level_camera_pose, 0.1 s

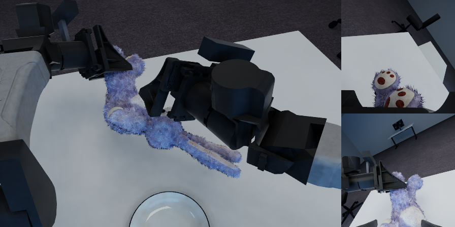R -21 365 345, -57 15 81, 76 48 44, 74. L -117 422 477, 72 39 58, 66 -66 -37, 44. Camera 645, 0 78 63, 100 0 0
R495591336443515581576548544074 L471605369572539558566434463044

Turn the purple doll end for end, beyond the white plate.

R486582344428500569541580543074 L471606369572539558566434463000
